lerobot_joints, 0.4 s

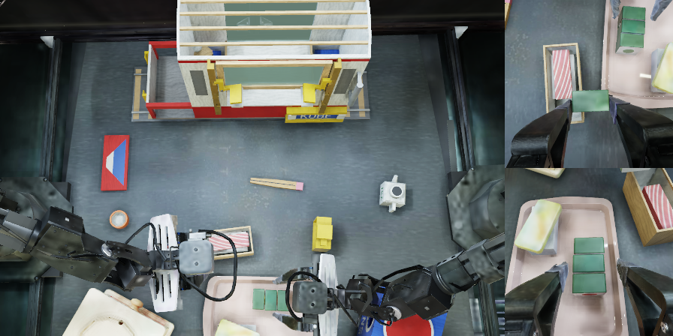R joints 29 13 40 66 -30 -42, -144 -29 58, 4 81 -59, 100 -6 0, 48. L joints -21 -9 44 37 25 -56, -79 107 100, 4 -58 -81, -100 -7 0, 37. Camera -147 20 976, 26 -1 -96, -2 -100 0
{"right_j1.pos": 29.3, "right_j2.pos": 13.3, "right_j3.pos": 39.6, "right_j4.pos": 66.2, "right_j5.pos": -29.5, "right_j6.pos": -42.1, "right_grip.pos": 81, "left_j1.pos": -20.9, "left_j2.pos": -8.5, "left_j3.pos": 44.0, "left_j4.pos": 37.4, "left_j5.pos": 24.8, "left_j6.pos": -55.7, "left_grip.pos": 61}

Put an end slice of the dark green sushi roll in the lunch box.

{"right_j1.pos": 29.4, "right_j2.pos": 13.3, "right_j3.pos": 39.7, "right_j4.pos": 66.2, "right_j5.pos": -29.6, "right_j6.pos": -42.1, "right_grip.pos": 81, "left_j1.pos": -17.2, "left_j2.pos": -11.0, "left_j3.pos": 48.3, "left_j4.pos": 37.6, "left_j5.pos": 22.0, "left_j6.pos": -54.1, "left_grip.pos": 0}
